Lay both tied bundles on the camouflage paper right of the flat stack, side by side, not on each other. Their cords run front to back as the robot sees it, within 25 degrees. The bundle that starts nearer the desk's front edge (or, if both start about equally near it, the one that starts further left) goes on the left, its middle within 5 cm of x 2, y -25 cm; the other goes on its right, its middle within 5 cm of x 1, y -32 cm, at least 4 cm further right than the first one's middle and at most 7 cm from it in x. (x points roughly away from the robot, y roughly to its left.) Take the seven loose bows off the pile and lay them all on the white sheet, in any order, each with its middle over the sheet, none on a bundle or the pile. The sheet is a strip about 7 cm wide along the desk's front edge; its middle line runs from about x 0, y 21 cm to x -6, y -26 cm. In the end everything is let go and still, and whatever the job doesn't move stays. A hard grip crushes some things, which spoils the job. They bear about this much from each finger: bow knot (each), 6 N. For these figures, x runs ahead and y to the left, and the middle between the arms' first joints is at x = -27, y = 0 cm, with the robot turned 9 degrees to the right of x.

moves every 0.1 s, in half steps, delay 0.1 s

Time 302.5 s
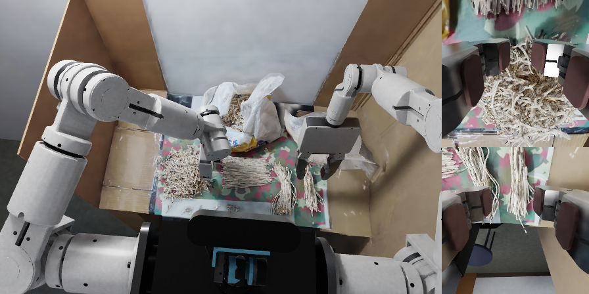C568 R581785340503597476600496493070e589620308 L491811353500600500488500401038e446637331

hold
hold
hold
hold
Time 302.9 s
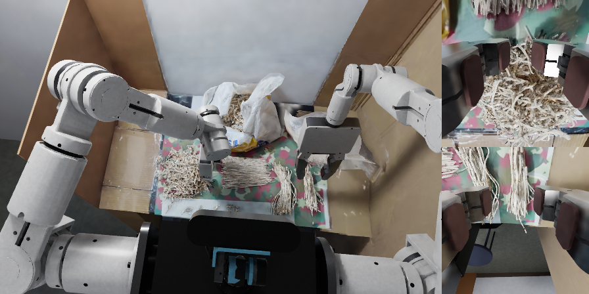C568 R581785340503597476600496493070e589620308 L491811353500600500488500401038e446637331

hold
hold
hold
hold
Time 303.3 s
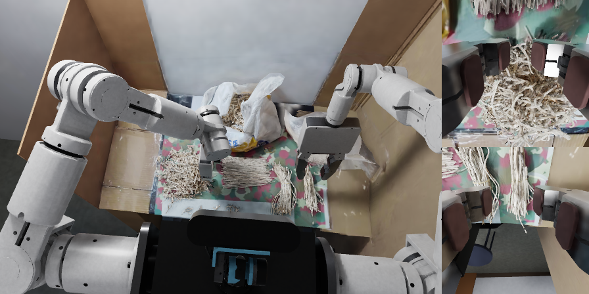C568 R581785340503597476600496493070e589620308 L491811353500600500488500401038e446637331

hold
hold
hold
L500500500500500500496
